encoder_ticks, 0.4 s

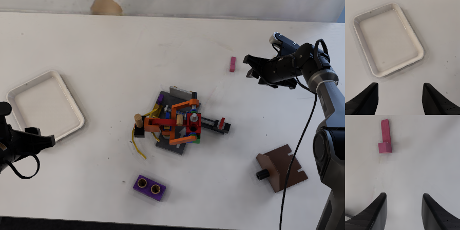R joints -5 125 -95 28 49 1, 504 -215 88, 33 34 -88, -22 -88 -42, 35. L joints 7 49 -46 -1 54 0, 228 331 248, 58 12 -80, 17 -99 -3, 47. Camera -1 -14 873, 43 4 -90, 6 -100 -2
1991,3468,962,2369,2601,2056,35,2127,2602,1527,2037,2662,2045,47

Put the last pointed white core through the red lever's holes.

1972,3505,869,2231,2571,1946,36,2127,2602,1527,2037,2662,2045,46
